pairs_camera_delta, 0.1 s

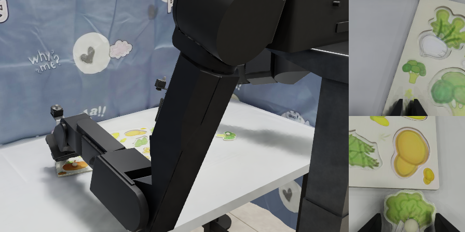R -42 19 1259, -66 75 1, -38 -34 86, 46. L -302 107 1068, -41 47 78, 80 -23 55, 10. Camera 510, 0 -93 -37

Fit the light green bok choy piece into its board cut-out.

R: position x=-1 y=+7 z=+2 rotation rx=+0.2 ry=+0.2 rz=-0.4 grip=-15 | L: position x=+2 y=+8 z=+0 rotation rx=-0.9 ry=+0.4 rz=-1.2 grip=+1
